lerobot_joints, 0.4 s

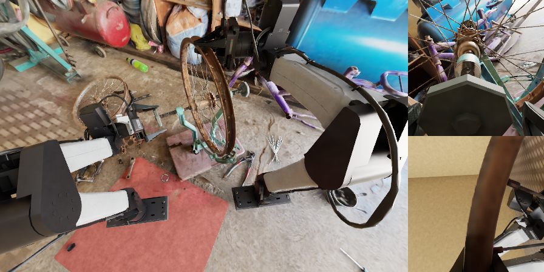R joints 4 84 72 14 -82 94, 326 -37 592, 6 100 0, -2 1 -100, 15. L joints 13 79 24 33 86 53, 271 119 383, 28 -96 -2, -81 -23 -53, 85. Camera -60 -3 790, 51 -6 -86, -12 -99 0
{"right_j1.pos": 4.5, "right_j2.pos": 83.6, "right_j3.pos": 71.6, "right_j4.pos": 14.2, "right_j5.pos": -82.0, "right_j6.pos": 93.5, "right_grip.pos": 15, "left_j1.pos": 12.8, "left_j2.pos": 79.0, "left_j3.pos": 24.4, "left_j4.pos": 33.4, "left_j5.pos": 86.0, "left_j6.pos": 53.3, "left_grip.pos": 87}

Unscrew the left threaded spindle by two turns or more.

{"right_j1.pos": 4.5, "right_j2.pos": 83.6, "right_j3.pos": 71.6, "right_j4.pos": 14.2, "right_j5.pos": -82.0, "right_j6.pos": 93.5, "right_grip.pos": 0, "left_j1.pos": 12.6, "left_j2.pos": 79.4, "left_j3.pos": 23.6, "left_j4.pos": 40.4, "left_j5.pos": 85.2, "left_j6.pos": 111.6, "left_grip.pos": 77}
